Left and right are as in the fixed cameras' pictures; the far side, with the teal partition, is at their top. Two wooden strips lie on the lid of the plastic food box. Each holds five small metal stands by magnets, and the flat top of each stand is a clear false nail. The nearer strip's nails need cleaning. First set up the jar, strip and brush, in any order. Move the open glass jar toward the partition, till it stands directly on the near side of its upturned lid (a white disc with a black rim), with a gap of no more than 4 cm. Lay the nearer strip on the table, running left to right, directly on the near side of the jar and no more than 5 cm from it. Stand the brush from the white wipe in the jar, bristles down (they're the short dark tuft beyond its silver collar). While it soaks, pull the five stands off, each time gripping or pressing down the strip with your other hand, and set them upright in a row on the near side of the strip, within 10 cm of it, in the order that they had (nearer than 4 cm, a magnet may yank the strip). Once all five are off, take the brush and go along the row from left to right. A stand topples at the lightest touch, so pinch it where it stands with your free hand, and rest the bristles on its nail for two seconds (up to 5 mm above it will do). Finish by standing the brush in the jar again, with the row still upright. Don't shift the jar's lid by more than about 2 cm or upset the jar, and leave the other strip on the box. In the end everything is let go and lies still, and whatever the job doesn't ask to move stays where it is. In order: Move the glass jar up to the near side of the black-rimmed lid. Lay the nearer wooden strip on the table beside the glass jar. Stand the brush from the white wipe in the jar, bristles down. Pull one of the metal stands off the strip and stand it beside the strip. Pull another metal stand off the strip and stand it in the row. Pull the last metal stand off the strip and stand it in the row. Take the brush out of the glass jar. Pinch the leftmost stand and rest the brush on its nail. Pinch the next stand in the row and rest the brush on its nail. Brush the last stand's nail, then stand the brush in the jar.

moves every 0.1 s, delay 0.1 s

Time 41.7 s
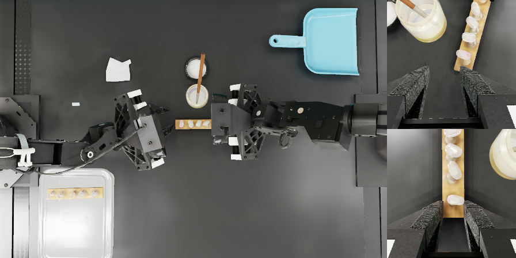C588 R511693254447585499500501600020 L484683256563572529527515405027

L505498491490504500500
L505497491491505499500
L505497492491505498500
L504498492491505498500
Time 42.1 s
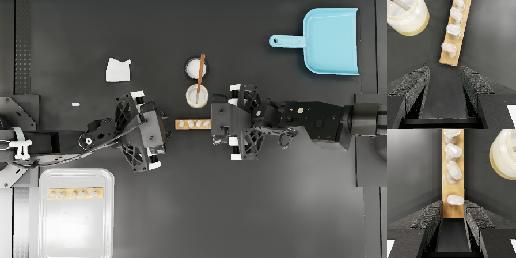C588 R511693254447585499500501600020 L484683252564575518521506402027

L503499495494503499500
L502498498496501499500
L502498500
L502498500
